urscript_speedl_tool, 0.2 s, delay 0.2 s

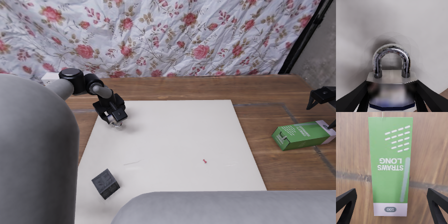R 526 422 390, -18 98 -4, -19 0 98, 88. L -226 514 464, 0 100 0, -77 0 -64, 53. Base. Camera 557, 0 72 70, 100 0 0

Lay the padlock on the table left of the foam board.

speedl(in_tool([0.000, 0.000, 0.000, 0.00, 0.00, 0.00]), a=5) # right
rq_move(0) # right
speedl(in_tool([-0.002, 0.011, -0.041, -0.06, -0.01, 0.01]), a=5) # left
rq_move(221) # left
set_base([0.000, 0.000, 0.00])
